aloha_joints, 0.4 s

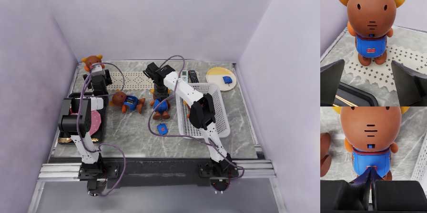R joints 38 135 130 -75 9 38, 374 -13 100, 25 0 -97, 0 -100 0, 3. L joints -2 108 53 47 -25 1, 514 362 130, 91 39 -14, 38 -92 -7, 86. Camera -171 12 948, 51 -2 -86, -2 -100 2
[-0.038, 1.890, 0.924, 0.815, -0.428, 0.010, 0.99, 0.667, 2.349, 2.270, -1.300, 0.155, 0.662, 0.03]

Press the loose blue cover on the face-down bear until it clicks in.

[-0.038, 1.890, 0.924, 0.815, -0.428, 0.010, 1.00, 0.666, 2.329, 2.147, -1.196, 0.156, 0.662, 0.03]
